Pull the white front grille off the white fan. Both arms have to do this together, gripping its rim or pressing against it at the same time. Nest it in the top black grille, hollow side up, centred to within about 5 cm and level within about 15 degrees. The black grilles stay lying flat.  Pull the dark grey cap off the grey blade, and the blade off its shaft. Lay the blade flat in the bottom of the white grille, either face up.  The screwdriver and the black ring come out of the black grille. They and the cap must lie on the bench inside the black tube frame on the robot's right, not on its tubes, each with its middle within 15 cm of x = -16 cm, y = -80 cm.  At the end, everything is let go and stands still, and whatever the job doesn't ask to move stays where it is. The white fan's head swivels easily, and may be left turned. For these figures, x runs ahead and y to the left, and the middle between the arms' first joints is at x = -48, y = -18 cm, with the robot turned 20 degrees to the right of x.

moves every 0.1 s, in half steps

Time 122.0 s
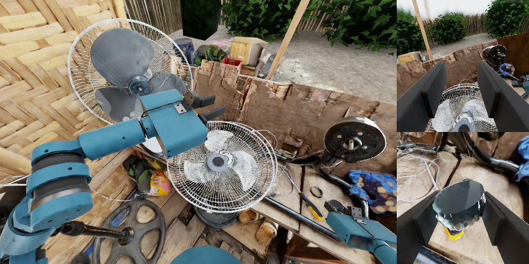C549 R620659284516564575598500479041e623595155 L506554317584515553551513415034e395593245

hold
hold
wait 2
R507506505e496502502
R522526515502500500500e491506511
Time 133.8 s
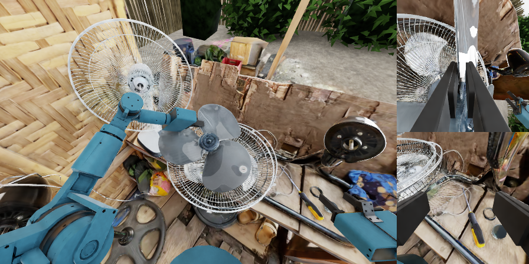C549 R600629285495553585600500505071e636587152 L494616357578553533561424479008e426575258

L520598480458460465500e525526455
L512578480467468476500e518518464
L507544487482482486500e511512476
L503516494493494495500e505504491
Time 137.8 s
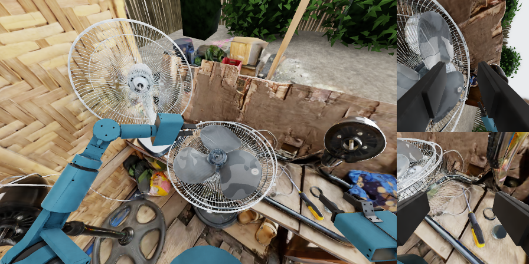C549 R600629285495553585600500505071e636587152 L484609347580546539547412507034e407591245

hold
hold
hold
hold
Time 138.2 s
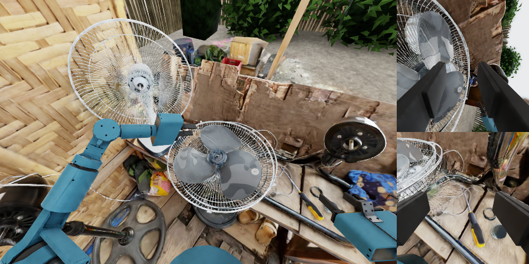C549 R600629285495553585600500505071e636587152 L484609347580546539547412507034e407591245

hold
hold
hold
hold
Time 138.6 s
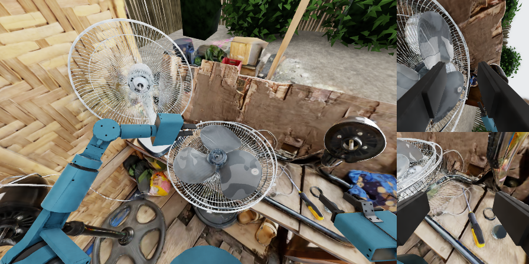C549 R600629285495553585600500505071e636587152 L484609347580546539547412507034e407591245

hold
hold
hold
hold
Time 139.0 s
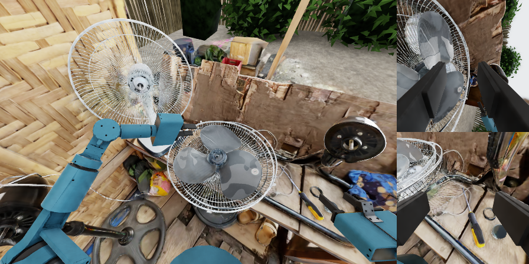C549 R600629285495553585600500505071e636587152 L484609347580546539548412507034e407591245

done
